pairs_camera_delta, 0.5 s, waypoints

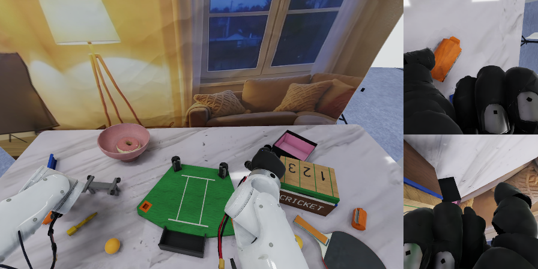R 183 93 600, -18 13 97, -93 29 -21, 43, tips -63 -105 192, -52 -159 205, -50 -116 104, -25 -109 113, -14 -106 107. L -484 231 579, -35 86 37, -67 -51 54, 48, tips -31 108 212, -16 159 215, -23 116 122, -2 110 119, 11 106 111. Camera 619, -2 -72 -69

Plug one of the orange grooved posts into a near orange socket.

R: position x=+0 y=+0 z=+0 rotation rx=-0.1 ry=+0.0 rz=+0.1 grip=+3 thumb thumb_x=+0 thumb_y=+0 thumb_z=+0 index index_x=+0 index_y=+0 index_z=+0 | L: position x=+1 y=+23 z=+25 rotation rx=-0.2 ry=+0.5 rz=+1.1 grip=+2
